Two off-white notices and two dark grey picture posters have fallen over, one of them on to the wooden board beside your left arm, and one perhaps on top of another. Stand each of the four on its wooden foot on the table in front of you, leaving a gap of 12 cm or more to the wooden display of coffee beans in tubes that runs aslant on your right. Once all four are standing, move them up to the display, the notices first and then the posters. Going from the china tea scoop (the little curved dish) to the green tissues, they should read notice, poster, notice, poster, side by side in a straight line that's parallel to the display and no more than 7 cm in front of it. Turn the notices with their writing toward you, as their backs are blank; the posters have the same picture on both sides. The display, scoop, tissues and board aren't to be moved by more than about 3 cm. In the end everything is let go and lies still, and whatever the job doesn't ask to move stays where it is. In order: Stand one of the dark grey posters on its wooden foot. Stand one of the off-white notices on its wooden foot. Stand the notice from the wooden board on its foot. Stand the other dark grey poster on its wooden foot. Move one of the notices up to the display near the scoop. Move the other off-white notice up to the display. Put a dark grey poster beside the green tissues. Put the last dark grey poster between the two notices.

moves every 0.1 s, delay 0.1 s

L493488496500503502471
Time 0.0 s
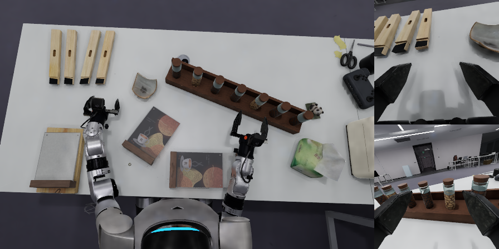C578 R561672299523491597596516478085e537685210 L427703323502550587599510492085e438673238

L487476493500505503471
L490463486500511507482
L499459481500515508500
L517467479500518509500
L532478480500519509500
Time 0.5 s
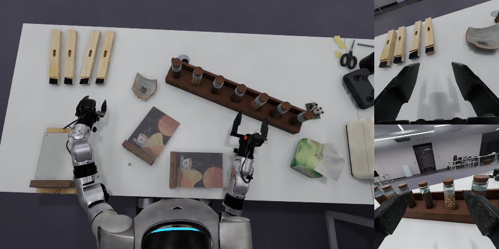C578 R561672299523491597596516478085e537685210 L424690317509551586595522477056e432671234

L528489486500514506500
L527492487500512506500
L530495486499512507500
L530497486499512507500
L531498486500512508500
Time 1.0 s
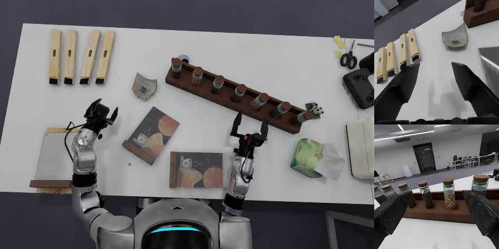C578 R561672299523491597596516478085e537685210 L441686311525553581583531454056e429670229

L533500486500513508500
L531500486500512509500
L531500486500512509500
L533502485499512509500
L531502486499511508500
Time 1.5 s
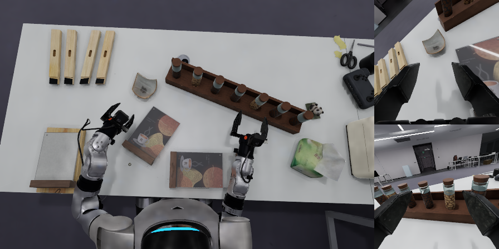C578 R561672299523491597596516478085e537685210 L457686305535557575568540438056e429670229

L532502487500511509500
L533502486500512509500
L530502487500511509500
L530502487500511509500
L532503486500512510500
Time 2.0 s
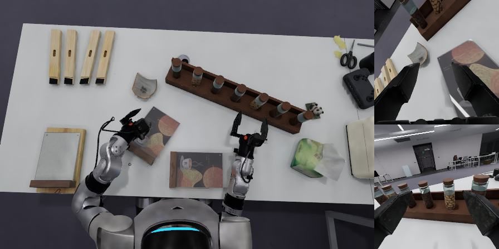C578 R561672299523491597596516478085e537685210 L472686300542561568551546427056e430668233

L528503487499511509500
L529504486499512509500
L531505485499513509500
L526504488499511508500
L526504486499512509500
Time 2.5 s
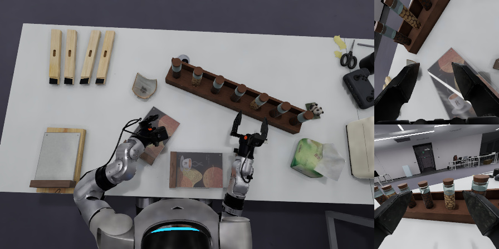C578 R561672299523491597596516478085e537685210 L486686294547567558527552419056e433665241

L527504484500514510500
L528503481500517511500
L524504480499518512500
L518503481499518512500
L514502481500518511500
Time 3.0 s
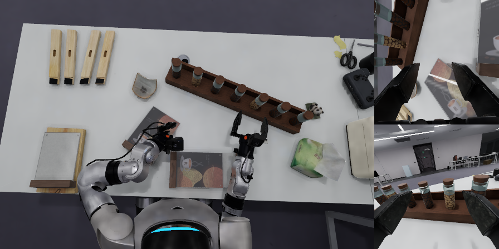C578 R561672299523491597596516478085e537685210 L498687286549575544495553415056e436660249

L509502481500518511500
L505500482500518511500
L501500482500519511500
L498500481500519511500
L496500480499519511500
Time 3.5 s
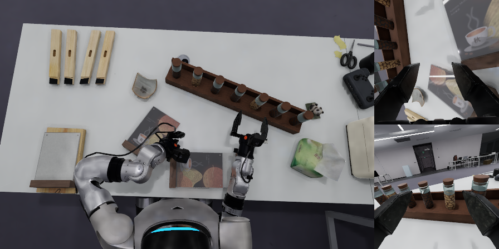C578 R561672299523491597596516478085e537685210 L500687276546584528458549423056e437651254

L496499480499519510500
L495499481499519510500
L495499481499520510500
L495499482500520511500
L494499482500519511500
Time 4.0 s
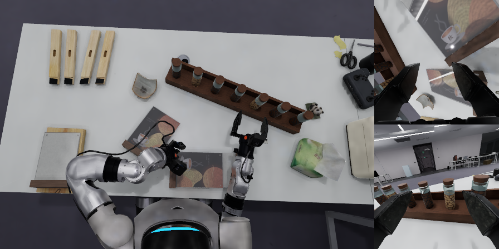C578 R561672299523491597596516478085e537685210 L498687268539591516432540439056e435645255

L494499483500519511500
L493499483499519510500
L494500485499519510500
L494501486499518511500
L497500492500511507500
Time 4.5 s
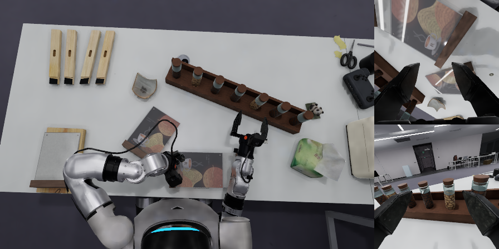C578 R561672299523491597596516478085e537685210 L495686259526596505411526464056e437641256

L498501494500511507500
L498502494500512507500
L499501497500511506500
L499503498500511506500e508489505
L499504499499513507500e511487506
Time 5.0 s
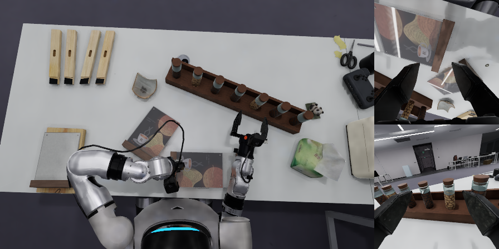C578 R561672299523491597596516478085e537685210 L493687256516599501403516482056e440639258

L500505499499511506500
L501507499498510506500
L502507501499511507500
L502505503500511506500
L502502505500505503500e509491503
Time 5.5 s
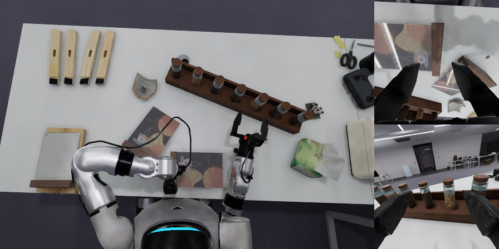C578 R561672299523491597596516478085e537685210 L493690254505600496400505503056e444635260

L502500506e504491501
L503499504
L503500501
L504499503
L504498503
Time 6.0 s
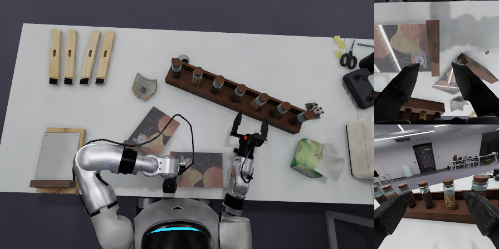C578 R561672299523491597596516478085e537685210 L493691255503600498400503505056e445634261

L503499501
hold
hold
hold
hold
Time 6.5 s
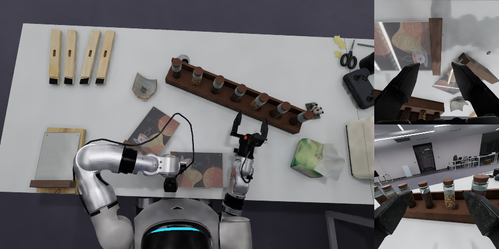C578 R561672299523491597596516478085e537685210 L493690256504600498400504503056e446635261

L500511500
L500523500499500501500
L500530501499500502494
L500529503500499502494
L499523503
L498517503
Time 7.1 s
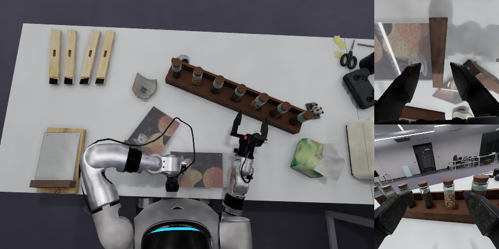C578 R561672299523491597596516478085e537685210 L494700255503600494400504502051e447639262

L498510503502501500460
L499505502502501500460
L499502501501501500462
L499501501501501501477
L499501501501501500477
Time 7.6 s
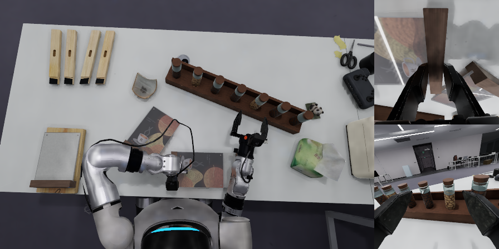C578 R561672299523491597596516478085e538684210 L494703255503600495400503502023e447641262

L499501501501500500477
R498499500499493503466 L500489503503497498490
R496497501498486507466 L501477505505495495490
R492494500498482510479 L496473513508491491490
R489491500498481511500 L492477518509488488490
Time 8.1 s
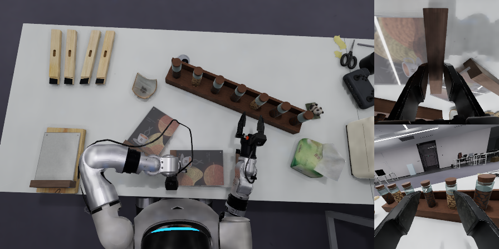C578 R560671299512494599597521490052e541684210 L493698257508600501400508497023e444639260

R485489499498480511500 L487484524511486486490
R484487499498480511500 L489487527512487485490
R482487499498480512500 L493488533513488484490
R482486499498480512500 L498489537513490484490
R482487498498481511500 L504489541513491484490
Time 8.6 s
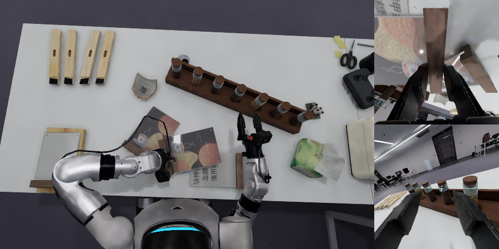C578 R552666299480497598591537519052e549682213 L487693270527594520408531477023e431637252

R484489498498482510500 L506490546514491484490
R490493499498487508500 L506491536511494488490
R490492499498487508500 L506490537511494488490
R488491499498486509500 L508489540511493487490
R490492499499488507500 L507490536510494488490
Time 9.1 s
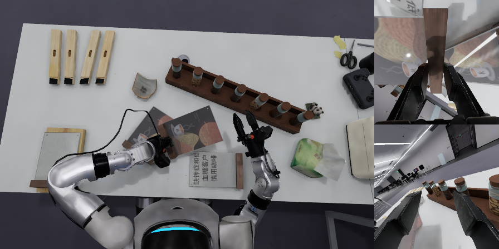C578 R546662299461497592581547536052e554679216 L489692283539586534417548473023e429639250

R487492498498486508500 L507489537511493487490
R484491498498484508500 L509488537513493485490
R488492498498488507500 L507488530511494488490
R484495498498488507500 L505488523511493488490
R480496498498487506500 L504488516511494488490
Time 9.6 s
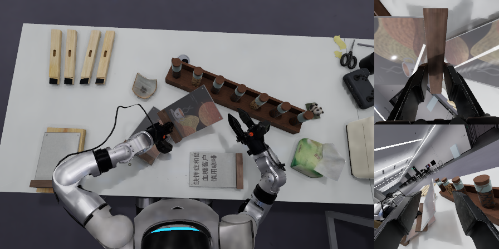C578 R538660298443495582567556550052e557677221 L490692295547573549430565471023e430643250

R479496499499487505500 L504489514511494488490
R484497502499489505500 L505487510509497492490
R487497504499492504500 L504487508507499496490
R490497506499493503500 L505488505505500498490
R492498505499495503500 L505489504504501498490
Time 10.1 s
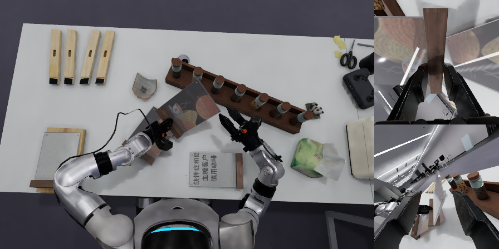C578 R531659299433493574557559557052e558676225 L490691298549567556436571472023e429645249

R494498504499495502500 L504490504503501498490
R495498504500496502500 L504490504503501498490
R494498504500496502500 L503492504503501498490
R495498505500497502500 L501494503
R498497504 L500497502
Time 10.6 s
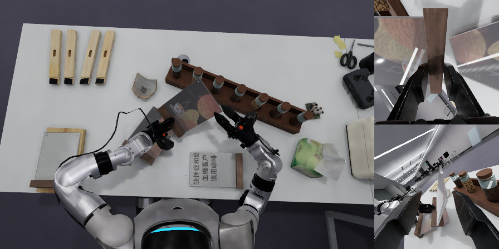C578 R527659300428493569551561560052e558676228 L492689298551564557437573474023e429645249

R501497502 L499498501
R502497501
R502496501
R502496501
R502496501
R502497501
R502497501
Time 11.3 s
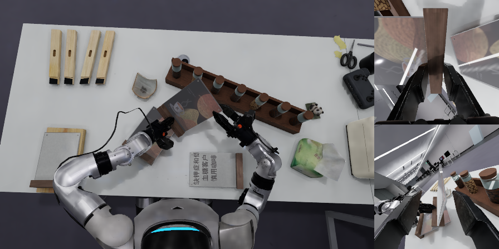C578 R527659301428492569551562560052e557675229 L491689298551564557437573475023e429645249

R501498500
hold
hold
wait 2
R495501507501499500500
R489501514501499501500
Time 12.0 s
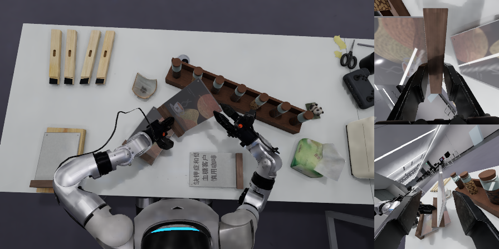C578 R527658301427491568550562561052e557675230 L492689298551564557437573475023e429645249

R486504518500499501485
R485505517499500501485
R489505513499500500492
R490504510
R494504506499500499462
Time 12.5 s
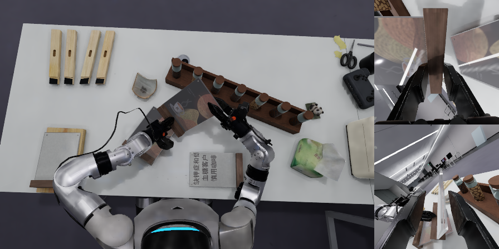C578 R522658307427489567548562562038e554675234 L492689298551564557437573475023e429645249

R496502503500500499462
R498502502500500499476
R498501501500500499495
R498502501500500499495
R498502501500500499495
R498502501 L500501500500499500524
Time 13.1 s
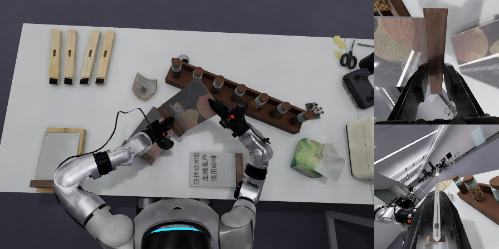C578 R521658308427489568548562562006e554675235 L491689298551564557437573475023e429645249

R498501500 L500501500500500500524
L501501499500500501520
R500495499 L500504498
R500495499 L499505498
R500496499 L499504498
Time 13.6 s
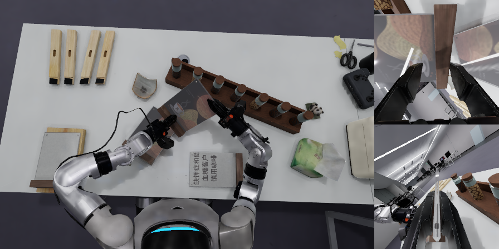C578 R521660308427491568549562561006e554675235 L492688299551563558437574476046e429644249

R500496499 L498503499
R500497500 L493497493499500500510
R500498500 L489490488499500500510
L483481480499500500506
L482476476
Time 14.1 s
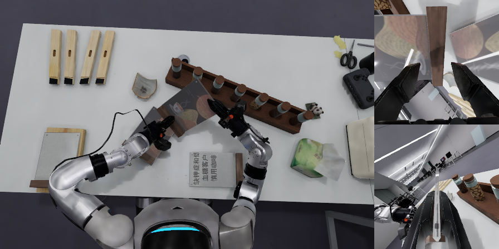C578 R521659308427490568549562562006e554675235 L488685296550564559436573475055e426642246

R497498498504497494495 L489482482
R494496495508494488495 L499491490
R492493490512492483495 L504498496
R492489487513491482495
R493485483513491482495
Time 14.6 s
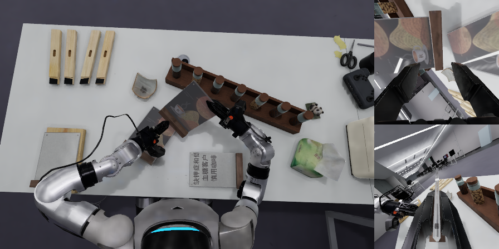C578 R519656305420493560551546573006e558672235 L485681292551563558436573476055e422638242

R495484481512491482495
R496487479512490482495
R497491479511490482495
R500500479510489483495
R502506479509488484495
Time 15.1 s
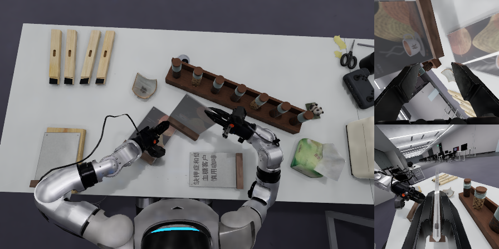C578 R517650295411504544544519588006e564667234 L485681291551564558437573475055e422638242

R504513481507488485495
R505516483505489486495
R505517486504491489495
R506519489503494490495
R505519492502497493495
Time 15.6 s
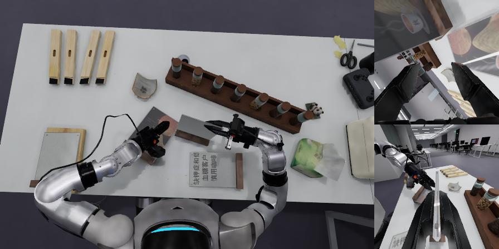C578 R517656286405516527528504596006e568663232 L485681291551564558437573475055e422638242

R504518496501499494495
R503515497501500496495
R503513499501500496495
R504509501501501497495
R503508502500502498495
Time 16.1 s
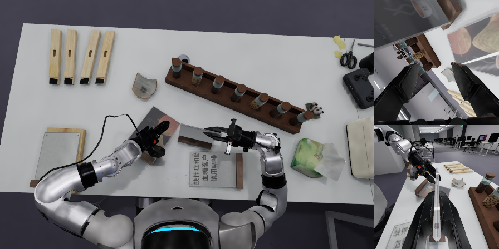C578 R517661283405521523523501597006e568665229 L485681291551564558437573475055e422638242

R504510502499503499495
R503512502499503499495
R503511502500503498495
R503509502500503498495
R504507503500503498495
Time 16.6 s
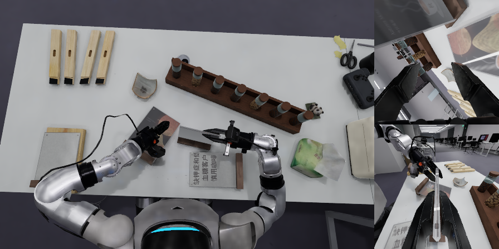C578 R516664282405521522523501597006e568666228 L485681291551564558437573475055e422638242

R504504504500503498495
R505504504500503498495
R505504504499503499495
R505504504499503499495
R504504504499503499495
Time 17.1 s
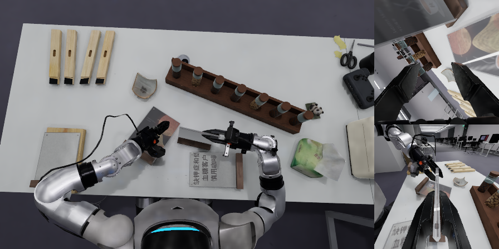C578 R516664281405521522523500597006e568666227 L485681291551564558437573475055e422638242

R504504503499503499495
R503503502
R502502501
R501502501
R501502500
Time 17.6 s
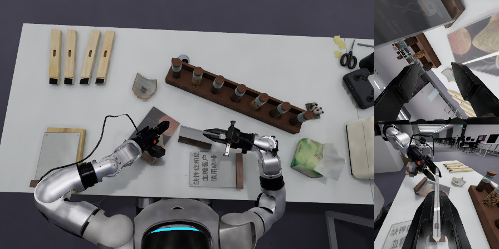C578 R517664282405520524525500597006e568666227 L485681291551564558437573475055e422638242

R501502500
R500502500499500499525
R500502500499500500525
R500501499500499500519
R499498499
R498498499
R499498500
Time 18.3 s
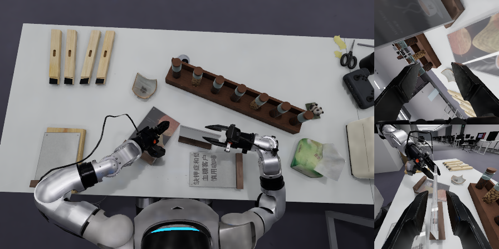C578 R517665283406522525526501597029e568666227 L485681291551564558437573475055e422638242

R499498500
R512495496500500500521
R525493493500500500521
R537493489501498498517
R540494488503495495507
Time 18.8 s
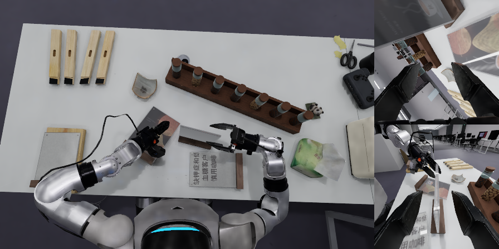C578 R526664280406524522523500597053e570663226 L485681291551564558437573475055e422638242

R532502488505490490500
R524509490506487486500
R517515491507485484500e507481508
R515518492506484483500e508478508
R512519492506483484500
